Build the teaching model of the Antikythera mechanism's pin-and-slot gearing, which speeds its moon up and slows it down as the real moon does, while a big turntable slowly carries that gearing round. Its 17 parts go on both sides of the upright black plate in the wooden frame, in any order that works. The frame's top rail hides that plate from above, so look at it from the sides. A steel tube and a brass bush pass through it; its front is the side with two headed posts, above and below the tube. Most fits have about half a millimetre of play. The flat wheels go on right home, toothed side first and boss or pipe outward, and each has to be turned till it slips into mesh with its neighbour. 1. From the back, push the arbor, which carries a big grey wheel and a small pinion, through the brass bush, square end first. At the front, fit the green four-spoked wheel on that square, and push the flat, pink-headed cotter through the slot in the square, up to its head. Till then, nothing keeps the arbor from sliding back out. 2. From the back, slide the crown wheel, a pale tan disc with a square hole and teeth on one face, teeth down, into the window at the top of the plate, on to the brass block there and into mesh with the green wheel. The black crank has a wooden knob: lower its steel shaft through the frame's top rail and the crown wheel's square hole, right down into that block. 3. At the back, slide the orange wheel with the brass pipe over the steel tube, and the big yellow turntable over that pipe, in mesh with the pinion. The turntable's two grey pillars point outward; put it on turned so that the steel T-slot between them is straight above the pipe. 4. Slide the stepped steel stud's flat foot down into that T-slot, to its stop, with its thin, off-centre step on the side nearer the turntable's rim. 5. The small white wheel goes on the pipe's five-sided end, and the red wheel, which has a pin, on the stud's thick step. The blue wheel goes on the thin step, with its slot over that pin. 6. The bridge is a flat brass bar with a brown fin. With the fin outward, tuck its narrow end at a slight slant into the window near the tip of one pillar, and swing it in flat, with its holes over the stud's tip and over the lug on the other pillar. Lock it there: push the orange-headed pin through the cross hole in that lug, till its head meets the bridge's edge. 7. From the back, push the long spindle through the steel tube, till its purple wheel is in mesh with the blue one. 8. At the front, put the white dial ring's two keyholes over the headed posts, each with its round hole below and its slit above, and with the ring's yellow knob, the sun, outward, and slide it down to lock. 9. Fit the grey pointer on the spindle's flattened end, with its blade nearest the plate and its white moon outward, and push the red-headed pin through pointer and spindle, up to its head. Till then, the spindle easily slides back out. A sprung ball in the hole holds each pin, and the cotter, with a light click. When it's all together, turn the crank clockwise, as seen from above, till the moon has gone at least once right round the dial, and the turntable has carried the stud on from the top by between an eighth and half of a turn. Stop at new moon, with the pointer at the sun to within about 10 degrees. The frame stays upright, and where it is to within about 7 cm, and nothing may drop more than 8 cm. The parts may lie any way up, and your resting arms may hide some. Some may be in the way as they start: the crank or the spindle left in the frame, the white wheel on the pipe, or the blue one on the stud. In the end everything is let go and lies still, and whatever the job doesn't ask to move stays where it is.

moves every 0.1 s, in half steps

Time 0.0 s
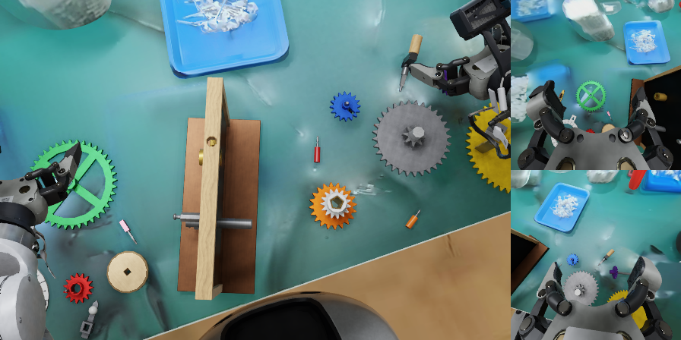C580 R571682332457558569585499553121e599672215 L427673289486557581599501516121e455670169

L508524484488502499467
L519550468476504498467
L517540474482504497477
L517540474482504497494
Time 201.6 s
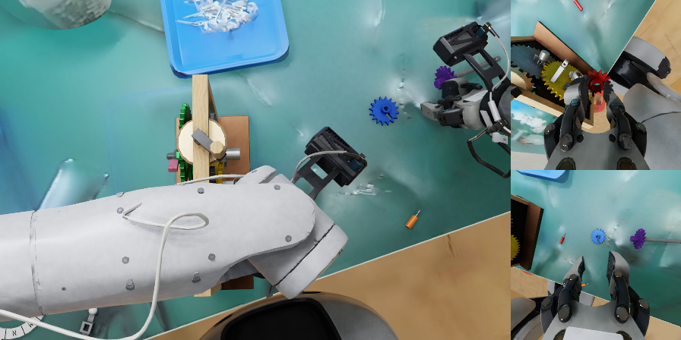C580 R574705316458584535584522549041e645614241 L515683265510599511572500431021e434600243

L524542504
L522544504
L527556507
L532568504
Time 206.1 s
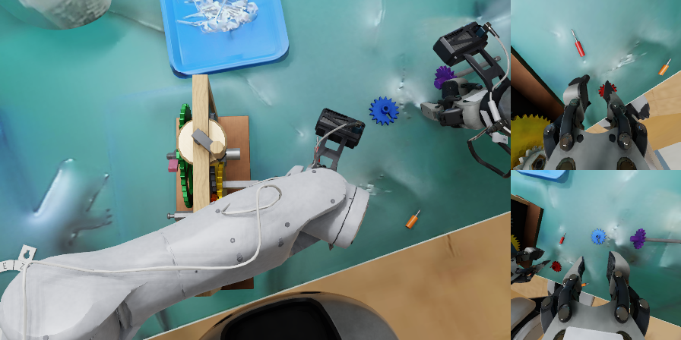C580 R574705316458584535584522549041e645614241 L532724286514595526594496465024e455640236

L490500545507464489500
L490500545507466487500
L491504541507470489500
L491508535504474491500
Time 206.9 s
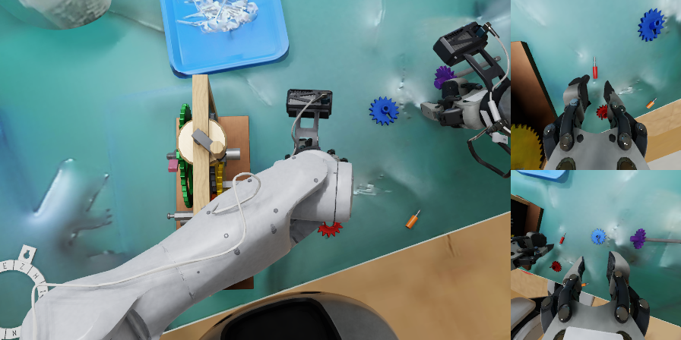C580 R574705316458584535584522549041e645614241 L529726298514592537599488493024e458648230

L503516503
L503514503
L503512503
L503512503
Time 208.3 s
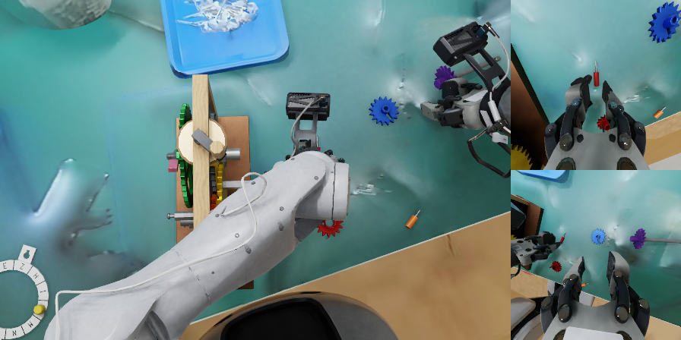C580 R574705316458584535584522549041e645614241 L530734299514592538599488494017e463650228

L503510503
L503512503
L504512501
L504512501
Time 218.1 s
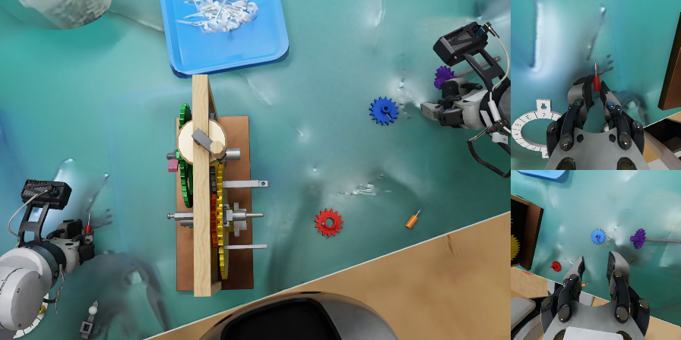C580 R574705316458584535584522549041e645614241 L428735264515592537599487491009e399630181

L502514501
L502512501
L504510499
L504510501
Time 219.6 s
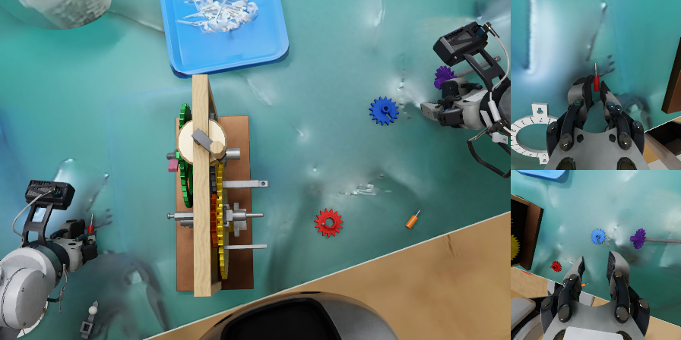C580 R574705315459584535584520550040e645615241 L429737264515592537599487491010e399631182

R466516456499476487493 L500498500500500500511
R451520442497472487495 L498498499500500500509
R449520441497472487500 L498500499
R460514456499478489500 L498500499
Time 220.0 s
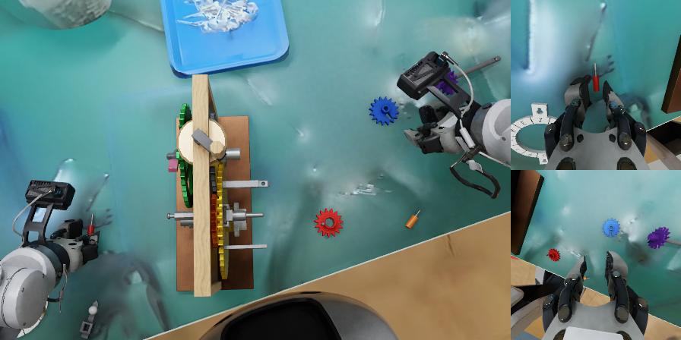C580 R567709306462588527576514563034e644618242 L429737264515592537599487491019e399631182

R458514456499478489500
R457516451497474487500
R458514454496478491500
R458514456498478491500
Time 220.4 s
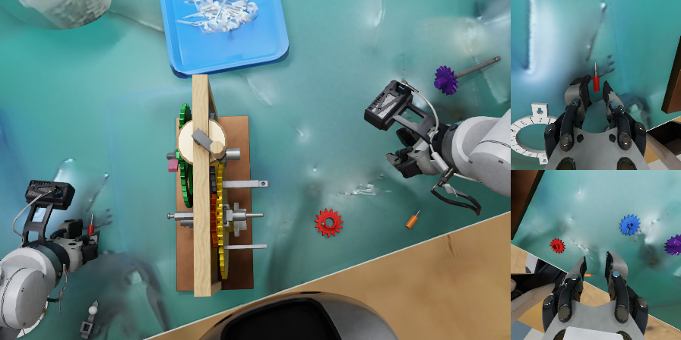C580 R559712297466592520565508575034e641623245 L429737264515592537599487491019e399631181

R457518450499474487500
R460514456498478491500
R458512456498478491500 L497478495
R457516451497474487500 L496458491
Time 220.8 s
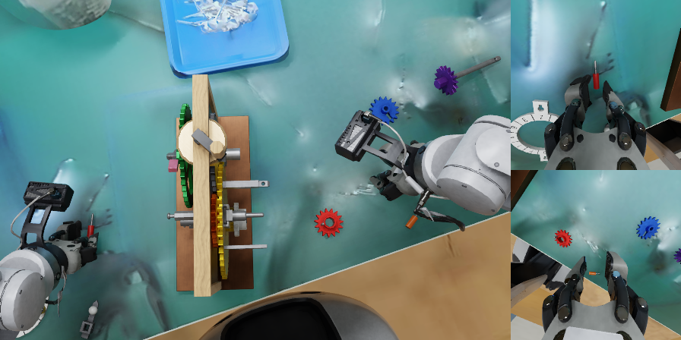C580 R553715288472595514553503585034e637629248 L429735263515592536599487491019e399630180

R456514453496478491500 L497460497
R456514455498478491500 L498462499
R455516449499474487500 L497458495
R458514454499476489500e464544511 L496464499
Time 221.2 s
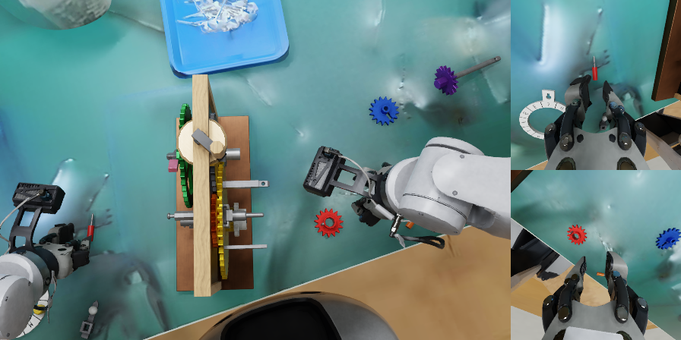C580 R545719279479597509538500592034e630637252 L428728262515592536599487491019e397625178

R461514461498480491500e464540509 L498482501
R466518464498482493500 L501494502
R470520465498484493500 L499496502
R476514475498488493500 L499496502
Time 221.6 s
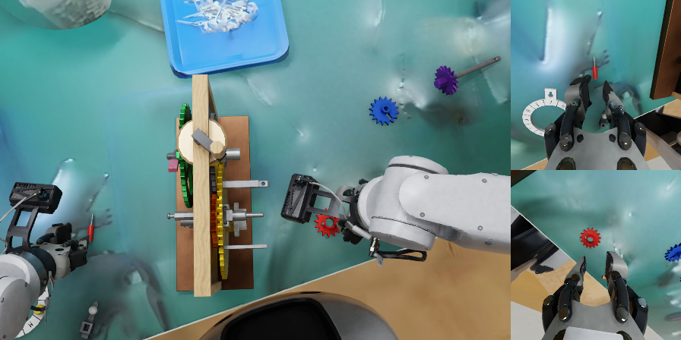C580 R540722272484599505527499596034e624643253 L428727262515592536599487491019e396624177

R482510483499490496500
R488512491501494498500 L501498502
R495516495 L501498502
R497516497e493496511
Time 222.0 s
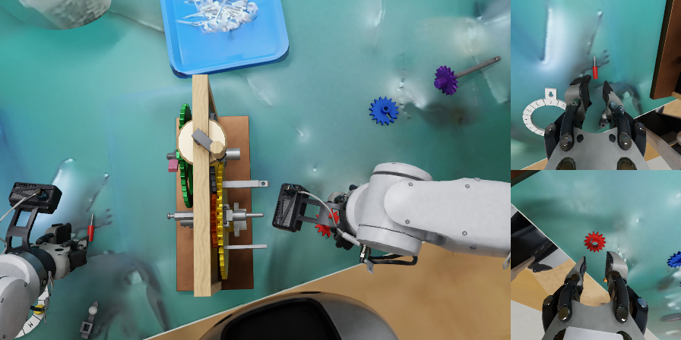C580 R537724270485599505524499597034e621645254 L428726262515592536599487491019e396624177

R497516497e493494511
R498514499
R498512499500498500500
R498512499
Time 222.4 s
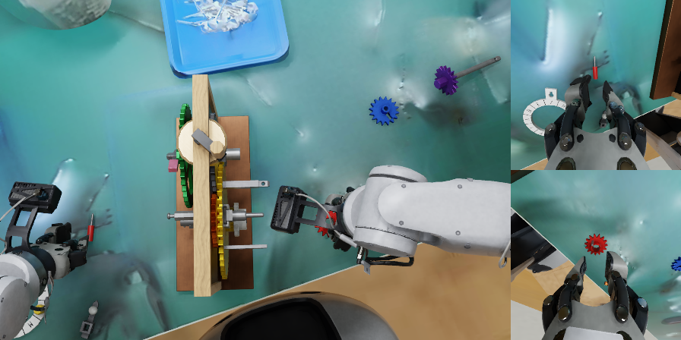C580 R537727270485599504523499597034e620645256 L428726262515592536599487491019e396624177

R498510499
R499506498
R501502496
hold
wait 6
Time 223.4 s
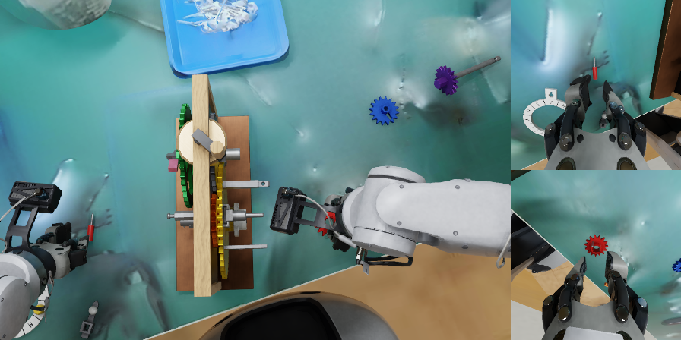C580 R537728270485599504523499597034e620645256 L428726262515592537599487491019e396624177

R498514501
R498524501
R498528499
R498516499
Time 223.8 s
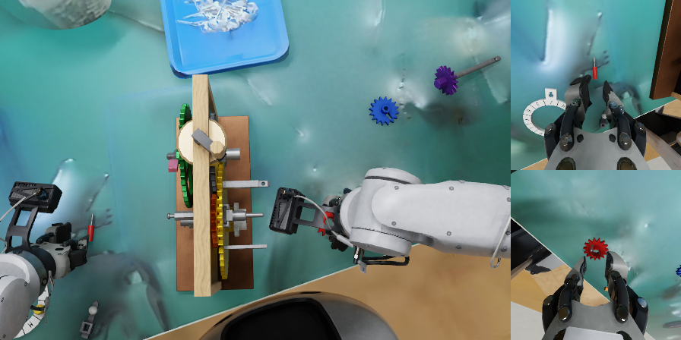C580 R536732270485599504523499597034e619646255 L428726262515592537599487491019e396624177

R498512499
R496514501
R498516499
R498514499
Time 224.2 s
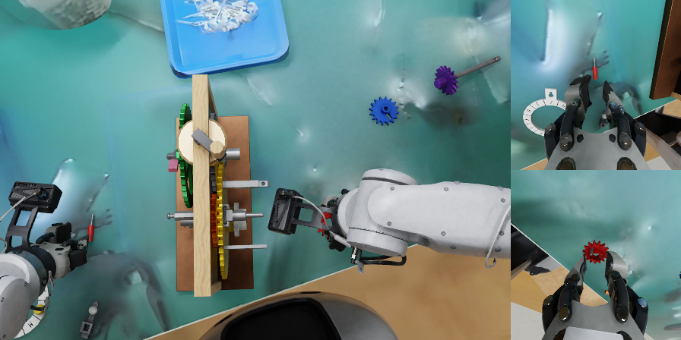C580 R536734270485599504523499597034e618647255 L428726262515592537599487491019e396624177

R498512499
R498510499
R498510499
R498506501501500498466
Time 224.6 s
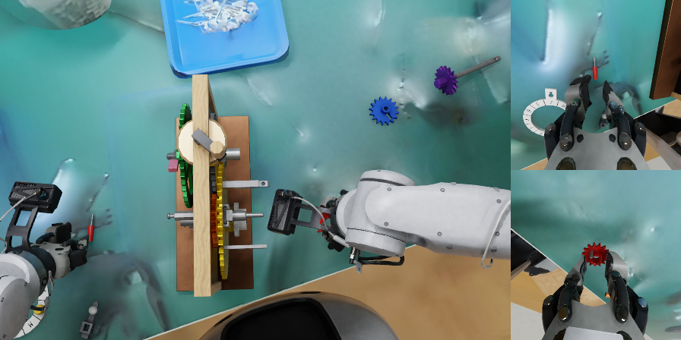C580 R536736270486599504523499597028e617648255 L428726262515592537599487491019e396624177

R498502499501500498466
R498500501500500500478
R499500502500500500479
R499500502500500500479
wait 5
R499474502
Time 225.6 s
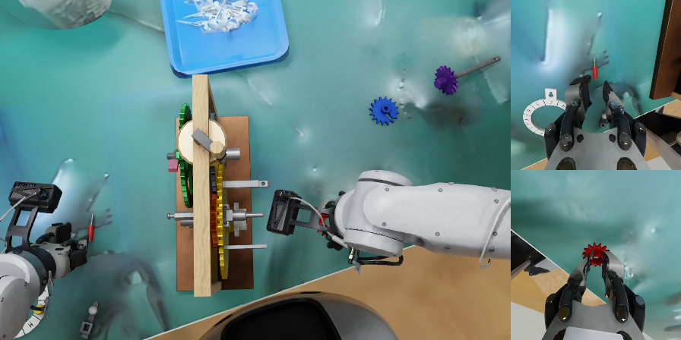C580 R536735270486599504522499597021e618648255 L428726262515592537599487491019e396624177

R500448500
R488434505501498519490
R482434506503498536490
R490450506502500538490
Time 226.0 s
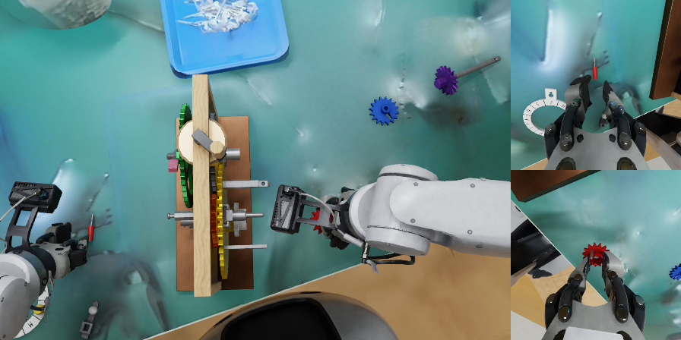C580 R533724270470595504521502598021e624642254 L428726262515592537599487491019e396624177

R492466500502498538490
R492474500502498538490
R494474498501498537490
R494474498501498537490
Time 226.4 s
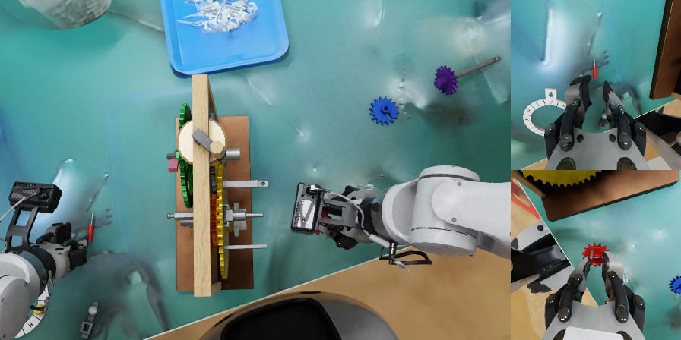C580 R529718270444583504517506598021e634635248 L428726262515592537599487491019e396624177

R494474500501498537490
R494478500501498535490
R493478502503498536490
R492478500502498538490
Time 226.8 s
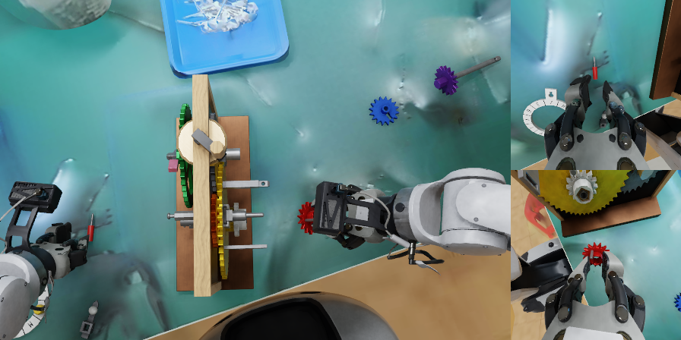C580 R526712270423564504512509599021e638631245 L428726262515592537599487491019e396624177

R492478500501498537490
R492480500501498535490
R490478499501498537490
R487478495501498537490
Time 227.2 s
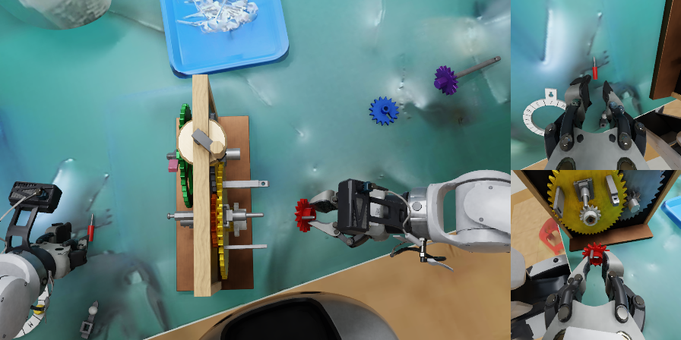C580 R523706271408540503508511599021e638632243 L428726262515592537599487491019e396624177

R487480495501498537490e489532487
R485478494501496537490e485540488
R485478500500498539490
R484476500502498540490
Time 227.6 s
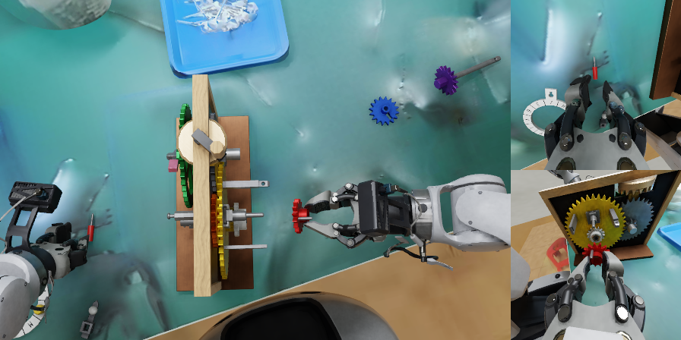C580 R521701270401512501502511599021e635639241 L428726262515592537599487491019e396624177

R484476500502498540490
R475474500500496539490
R469476498500496539490
R469486498500498525490
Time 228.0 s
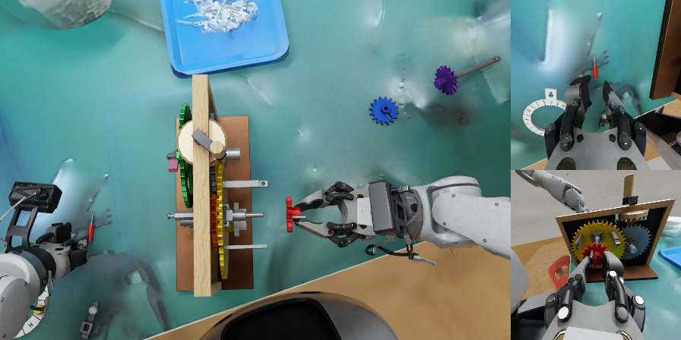C580 R516696270401486498497510599021e628648242 L428726262515592537599487491019e396624177

R473496499500500508490
R480496499
R484496500
R484494500
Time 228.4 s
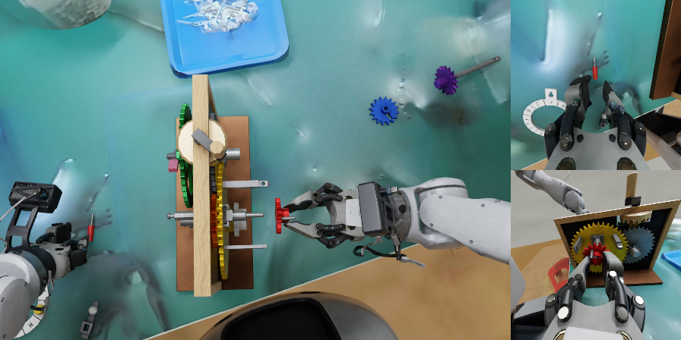C580 R513696269401485498497510599021e625651242 L428726262515592537599487491019e396624177

R485494502501500504490
R485492502
R487496501
R494496498
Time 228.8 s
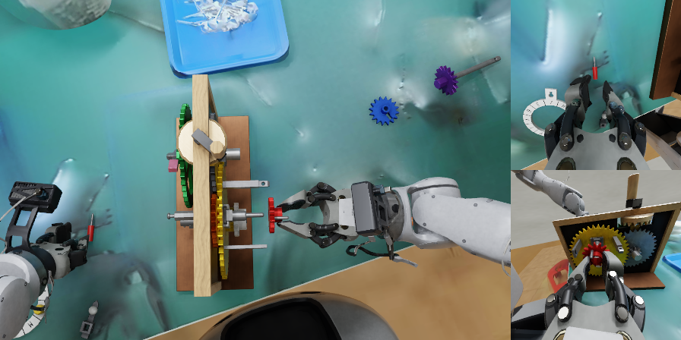C580 R510695270401483498496510599021e624652242 L428726262515592537599487491019e396624177

R498498499
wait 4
R487498501
R477498500498500499490
R471498501
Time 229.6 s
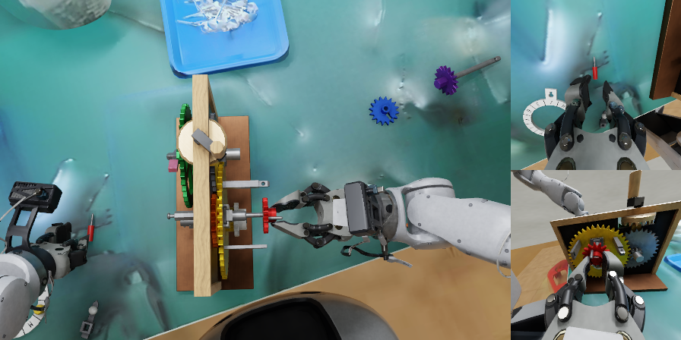C580 R508696269401484498497510599021e623653242 L428726262515592537599487491019e396624177

R473496499
R482496499
R485500500
R485502502
